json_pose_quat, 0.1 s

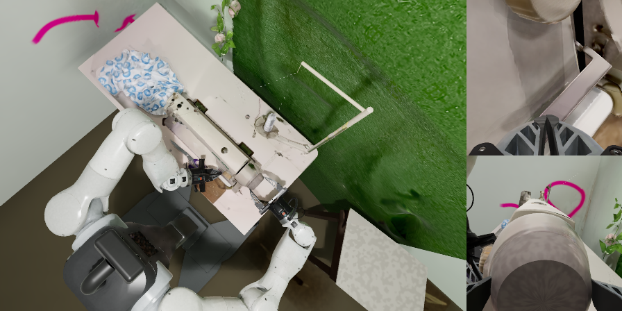R 450 -134 162, 6 100 -4, 98 -6 17, 72. L 376 34 48, 67 -46 -59, -69 -67 -26, 0. Camera 326 -98 1133, 14 13 -98, 69 -72 1
{"right": {"position": [0.450, -0.134, 0.162], "rotation": [0.429, -0.481, -0.536, -0.545], "gripper": 0.072}, "left": {"position": [0.376, 0.034, 0.048], "rotation": [0.065, 0.796, -0.399, 0.450], "gripper": 0.000}}

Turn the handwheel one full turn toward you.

{"right": {"position": [0.449, -0.132, 0.161], "rotation": [0.345, -0.395, -0.599, -0.605], "gripper": 0.069}, "left": {"position": [0.375, 0.036, 0.044], "rotation": [0.062, 0.798, -0.401, 0.446]}}
